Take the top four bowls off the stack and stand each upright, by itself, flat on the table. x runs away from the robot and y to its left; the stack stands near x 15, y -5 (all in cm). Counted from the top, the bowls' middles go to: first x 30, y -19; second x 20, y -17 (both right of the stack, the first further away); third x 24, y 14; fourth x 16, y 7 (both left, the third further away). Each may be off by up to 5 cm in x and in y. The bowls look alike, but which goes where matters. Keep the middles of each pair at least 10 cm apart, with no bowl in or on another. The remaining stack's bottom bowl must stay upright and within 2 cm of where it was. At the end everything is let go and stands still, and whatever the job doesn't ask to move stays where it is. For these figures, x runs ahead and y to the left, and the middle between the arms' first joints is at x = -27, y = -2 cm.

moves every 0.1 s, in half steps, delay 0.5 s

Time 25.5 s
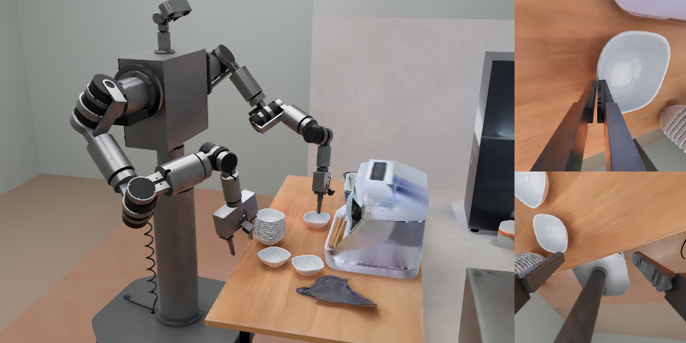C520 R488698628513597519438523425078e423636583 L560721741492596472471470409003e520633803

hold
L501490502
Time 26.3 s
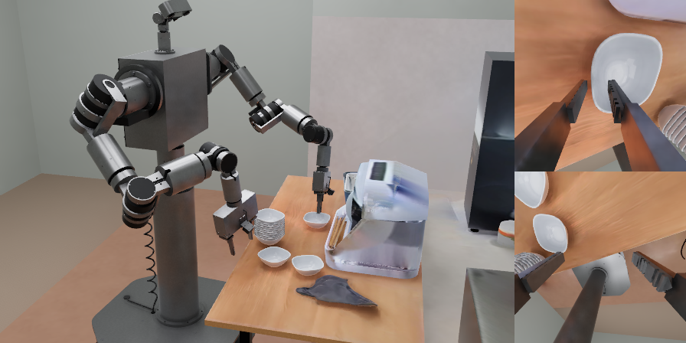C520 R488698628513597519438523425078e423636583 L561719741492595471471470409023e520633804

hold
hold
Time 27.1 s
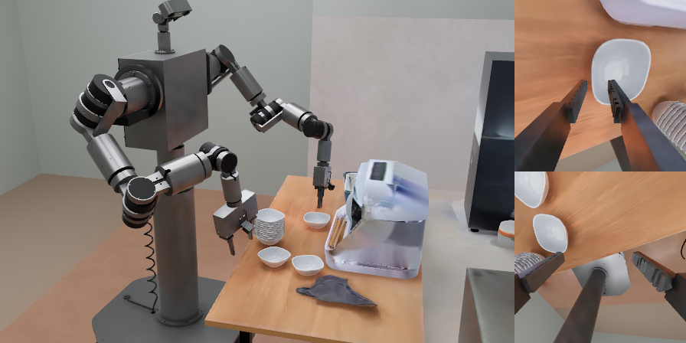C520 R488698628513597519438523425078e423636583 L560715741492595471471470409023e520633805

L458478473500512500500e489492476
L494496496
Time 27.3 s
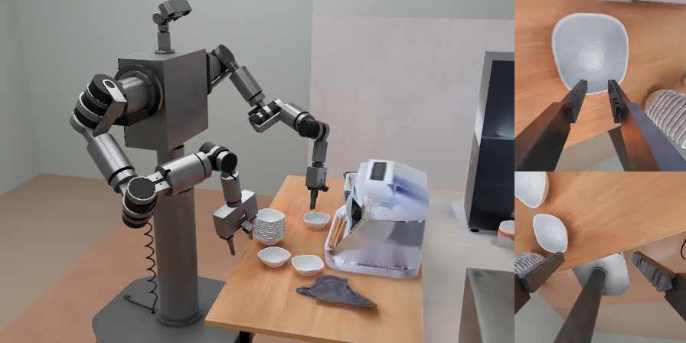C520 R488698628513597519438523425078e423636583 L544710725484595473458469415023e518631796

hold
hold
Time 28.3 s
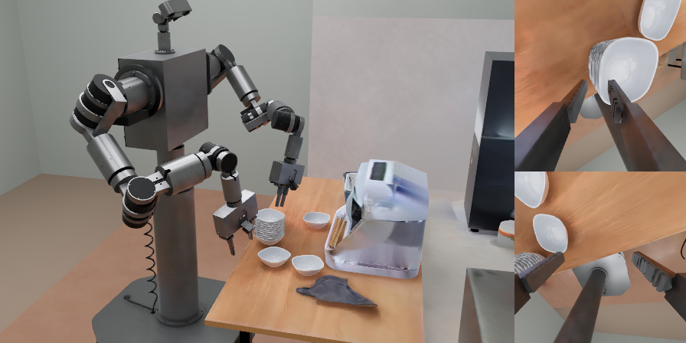C520 R488698628513597519438523425078e423636583 L520701707476595478439468427023e513628782

L497508499
L497506499500500500476
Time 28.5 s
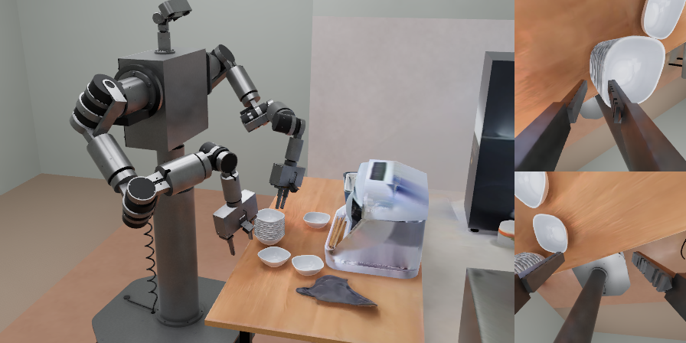C520 R488698628513597519438523425078e423636583 L520702707476595478439468427023e512628782

L499502498500500500476
hold
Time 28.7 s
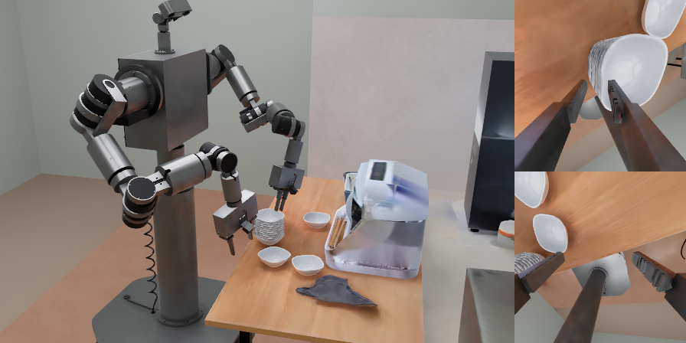C520 R488698628513597519438523425078e423636583 L519703706475594478440467427023e512629781

hold
hold
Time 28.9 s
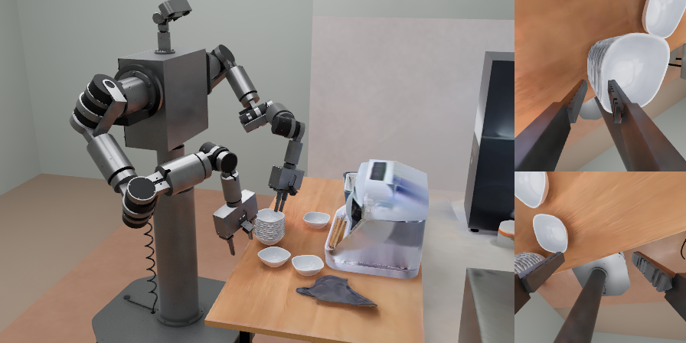C520 R488698628513597519438523425078e423636583 L519704706475594478440467427023e511629781

hold
L500488500
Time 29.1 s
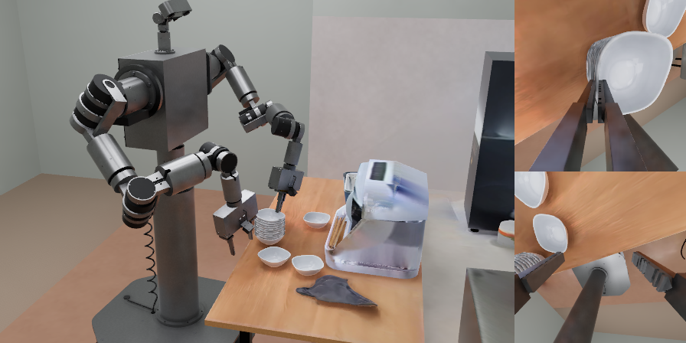C520 R488698628513597519438523425078e423636583 L518704706475594478440467427004e511629781

L500476500
L502472499
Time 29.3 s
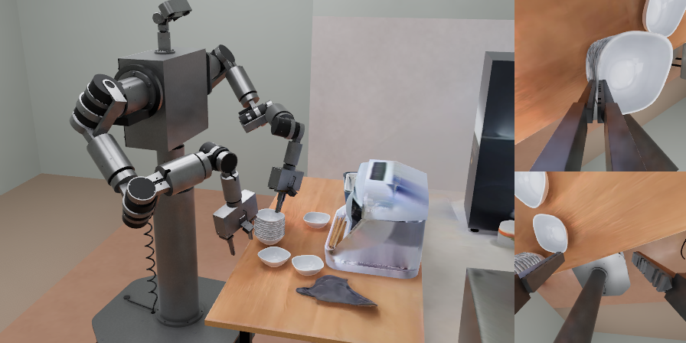C520 R488698628513597519438523425078e423636583 L518704706475594478440467427004e511629781

L502472499
L501472497
L502472499
L500484500
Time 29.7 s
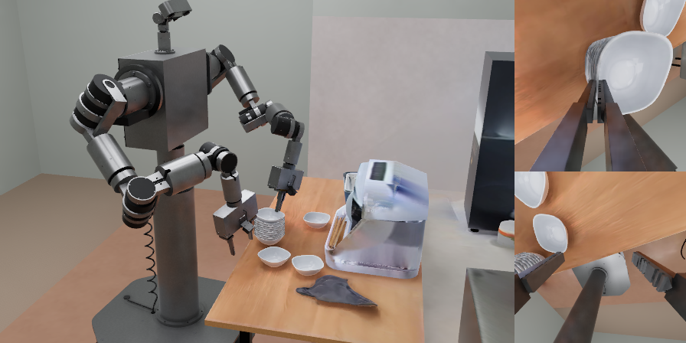C520 R488698628513597519438523425078e423636583 L518702705475594478439467428004e511628781

hold
hold
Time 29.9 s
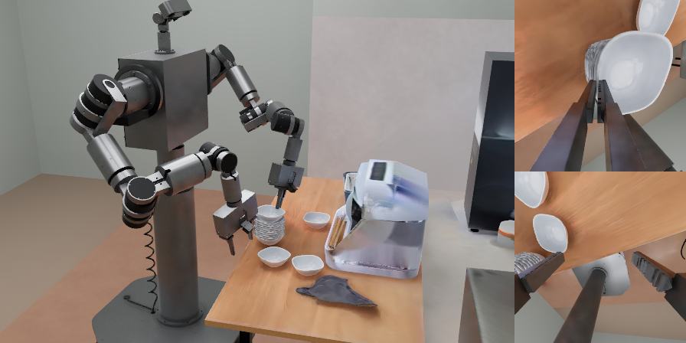C520 R488698628513597519438523425078e423636583 L519700705476594478439467428004e512628781

hold
L508498510e505500507
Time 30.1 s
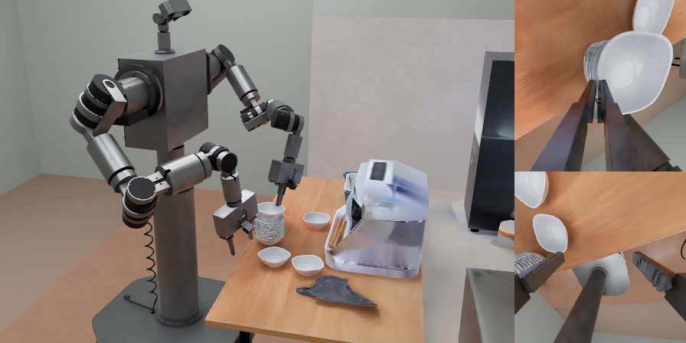C520 R488698628513597519438523425078e423636583 L519696705476594478439467428004e513627781

L528496535499500498497e518508532
L549492563501500496497e528514560
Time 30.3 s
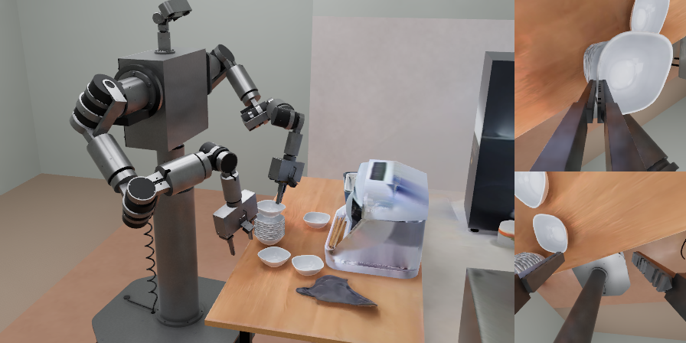C520 R488698628513597519438523425078e423636583 L519695705476594478439467428004e513627781

L561486586499498492497e534516581
L558482594501500491497e533516590
L545486588502500493497e526508576
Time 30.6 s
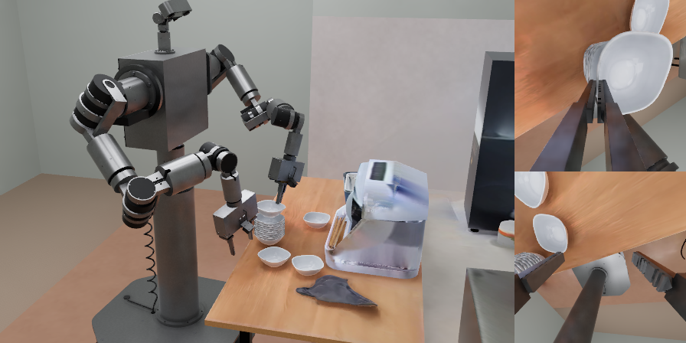C520 R488698628513597519438523425078e423636583 L519695706476594478439467428004e514627783

L527490556500500494497e515504552
L511496524e505502519
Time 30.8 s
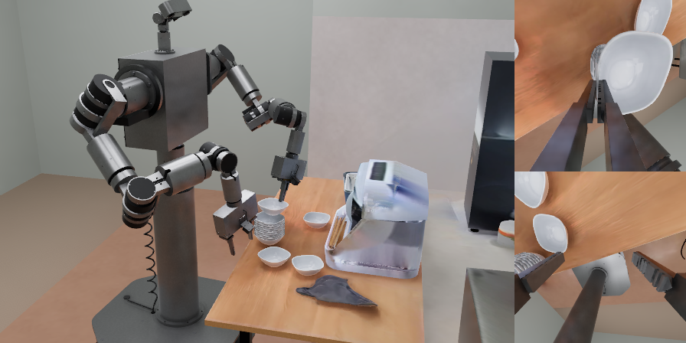C520 R488698628513597519438523425078e423636583 L525694712477595478439468428004e516628788

L501498504
hold
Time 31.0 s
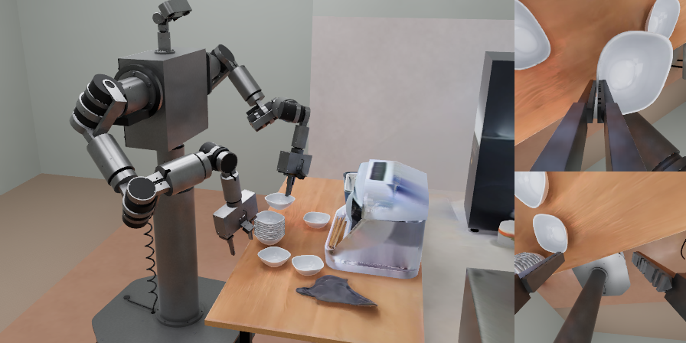C520 R488698628513597519438523425078e423636583 L530693720480595477438470428004e519629795

hold
hold
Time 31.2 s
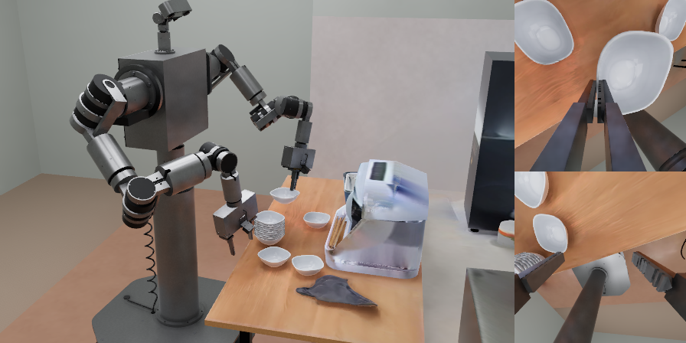C520 R488698628513597519438523425078e423636583 L534691728483596477437472428004e521630802

L501516497e496504495
L505558496501500502497e487516494
